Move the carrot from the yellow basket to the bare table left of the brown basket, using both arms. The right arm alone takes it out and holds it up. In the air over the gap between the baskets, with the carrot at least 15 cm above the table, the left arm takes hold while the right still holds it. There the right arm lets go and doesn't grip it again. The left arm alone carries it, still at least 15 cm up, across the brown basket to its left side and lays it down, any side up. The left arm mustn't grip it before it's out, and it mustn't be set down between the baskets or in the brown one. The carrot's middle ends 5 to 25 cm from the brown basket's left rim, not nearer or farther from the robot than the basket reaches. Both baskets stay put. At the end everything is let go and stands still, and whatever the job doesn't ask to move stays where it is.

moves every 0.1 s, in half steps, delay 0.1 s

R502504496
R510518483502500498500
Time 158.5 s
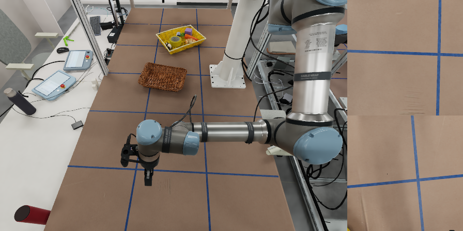C555 R474694726501600497513503599089 L471695311490599492500508600088

R523538466506502497500
R539560442510504495500
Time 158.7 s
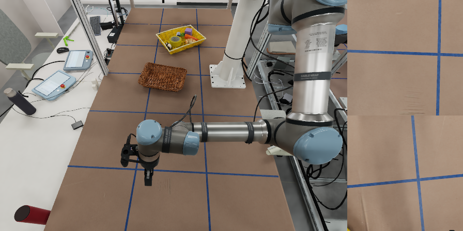C555 R474696725501600498514502599089 L471695311490599492500508600088

R557582418512506495500
R575598397516506495500
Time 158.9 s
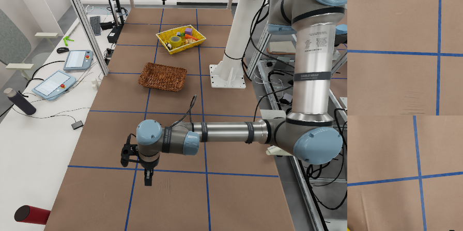C555 R476698722502600499514501599089 L471695311490599492500508600088

R595610379516508497500
R614614363516508499500
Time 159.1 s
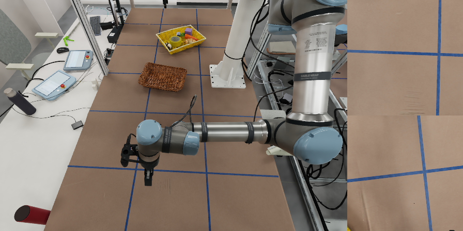C555 R481706714504600503516496599089 L471695311490599492500508600088

R631612349516510501500
R646602340512510503500
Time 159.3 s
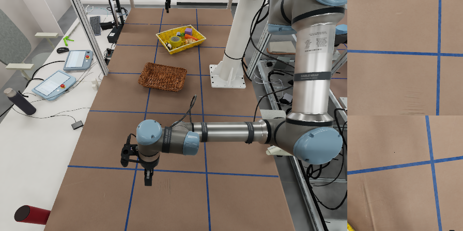C555 R486711708504600506517494598089 L471695311490599492500508600088

R659590334511510505500
R667572332505512506500
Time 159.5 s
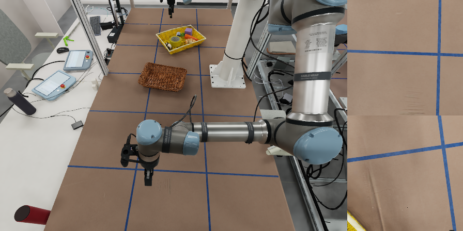C555 R497720696504599509520490597089 L471695311490599492500508600088

R673554333501514508500
R673536335497514508500
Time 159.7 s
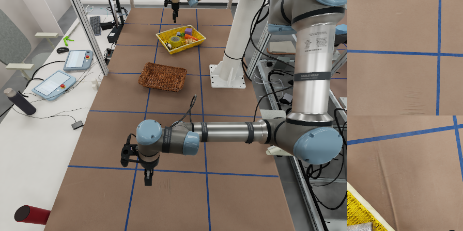C555 R507724686503599511522489597089 L471695311490599492500508600088

R672518343493516507500
R665500352489516507500
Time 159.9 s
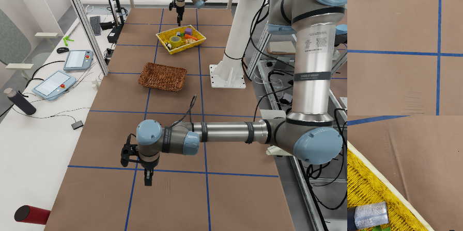C555 R518727676501599510526490596089 L471695311490599492500508600088

R652488365486516505500
R637478379484516503500
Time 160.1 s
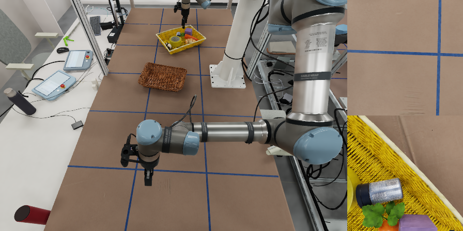C555 R528727667500600508529493595089 L471695311490599492500508600088

R617474397486514501500
R595474417486512501500
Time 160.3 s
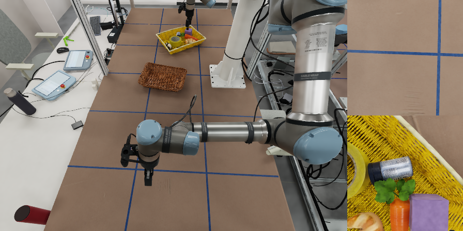C555 R536725660500600504532496595089 L471695311490599492500508600088

R569478439490510499500
R545484462494506501500
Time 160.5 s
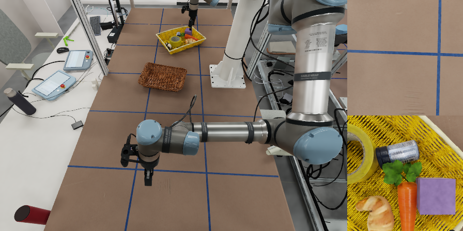C555 R541724655500600502534498594089 L471695311490599492500508600088

R526490477
R513494489
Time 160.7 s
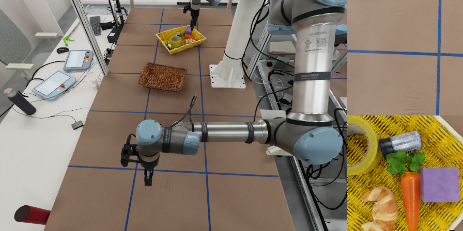C555 R544723653500600501535499594089 L471695311490599492500508600088

R506496495
R502498498
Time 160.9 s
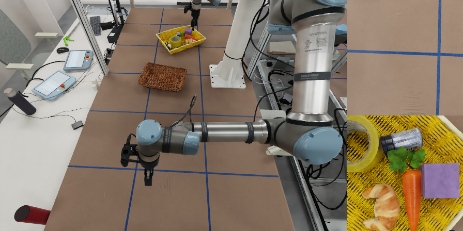C555 R544723653500600500536500593089 L471695311490599492500508600088

hold
hold
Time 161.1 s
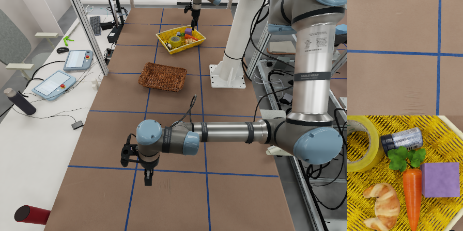C555 R545723653500600500536500593089 L471695311490599492500508600088

hold
hold
R498512502500500500460
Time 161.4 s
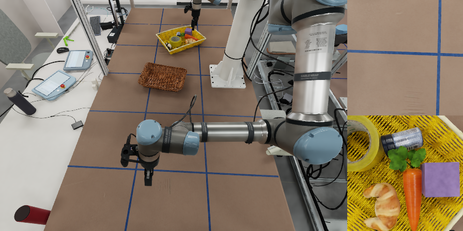C555 R545723652500600500536500593089 L471695311490599492500508600088

R496524504500500500460
R496536504500500500460
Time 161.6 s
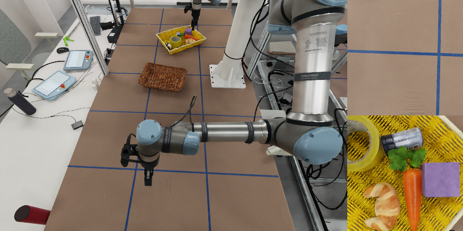C555 R545723653500600500536500593089 L471695311490599492500508600088

R494544505
R494542503500498500473
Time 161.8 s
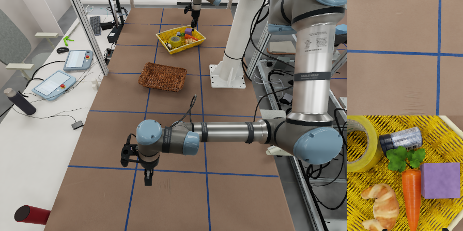C555 R544725653500600500536500593060 L471695311490599492500508600088

R494544503500498500487
R494544503
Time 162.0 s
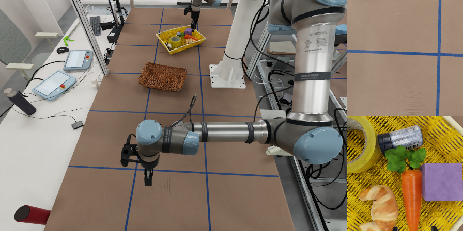C555 R544728653500600500535500594049 L471695311490599492500508600088

R494546503
R494548505
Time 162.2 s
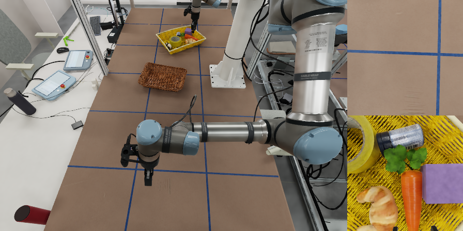C555 R544730654500600501535500594047 L471695311490599492500508600088

R494544503
R496544502
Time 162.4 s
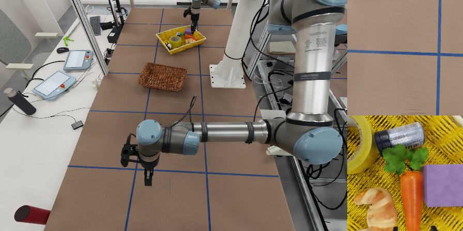C555 R544733654500600501535500594047 L471695311490599492500508600088

R496542500
R496540500
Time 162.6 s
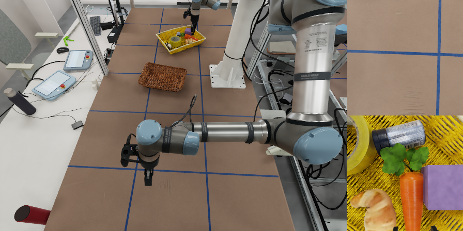C555 R543736654500600501535500594047 L471695311490599492500508600088

R498536500
R498534500
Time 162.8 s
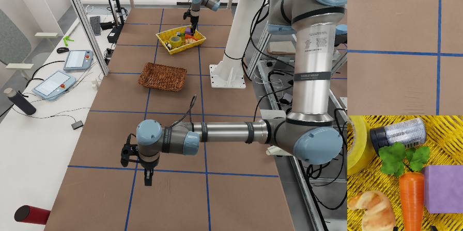C555 R543738654500600501535500594047 L471695311490599492500508600088

R498526498
R498524498
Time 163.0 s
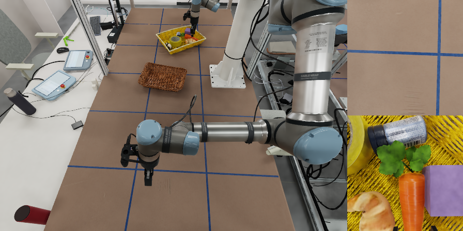C555 R543739655500600501535500594047 L471695311490599492500508600088

R498522498
R498522498
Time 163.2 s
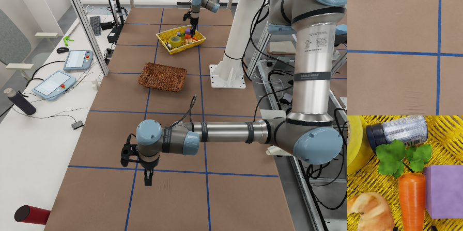C555 R543741655500600501535500594047 L471695311490599492500508600088

R500522498
R500520498
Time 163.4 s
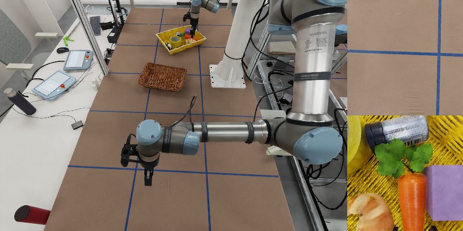C555 R543742655500600501535500594047 L471695311490599492500508600088

R500518498
R500518498
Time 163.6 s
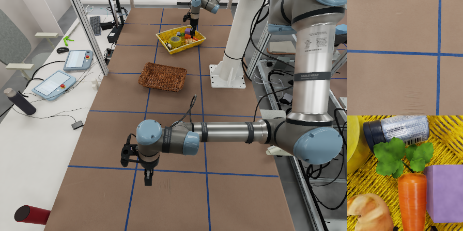C555 R543743655500600501535500594047 L471695311490599492500508600088

R500516498
R500514498
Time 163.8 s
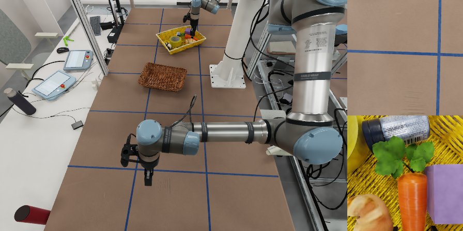C555 R543744655500600501535500594047 L471695311490599492500508600088

R498514498
R498512498
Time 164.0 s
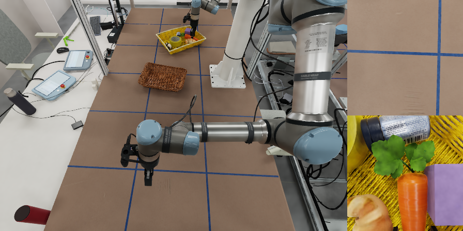C555 R543745655500600501535500594047 L471695311490599492500508600088

R498512498
R500510498
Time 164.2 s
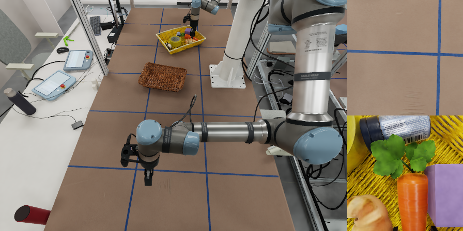C555 R543746655500600501535500594047 L471695311490599492500508600088

R500510496
R500510496
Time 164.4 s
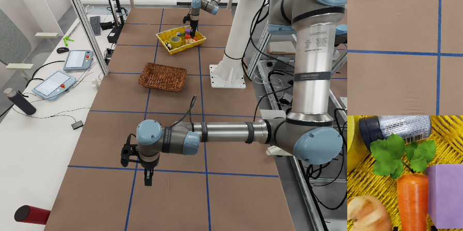C555 R543746655500600501535500594047 L471695311490599492500508600088

R500510496
R500510498
